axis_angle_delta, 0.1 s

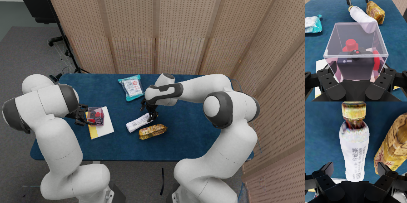R 449 9 89, -26 40 -88, -84 -54 1, 85. L 424 345 92, 8 -81 -58, -99 -11 1, 78. Camera -140 -45 1110, 57 1 -82, 3 -100 1

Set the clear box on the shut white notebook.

right position: 0.2 0.0 0.1; rotation: 0.15 -0.98 0.11 0.2; gripper: 8.5
left position: 0.9 -0.1 -0.7; rotation: -0.31 -0.95 -0.07 1.1; gripper: 3.8
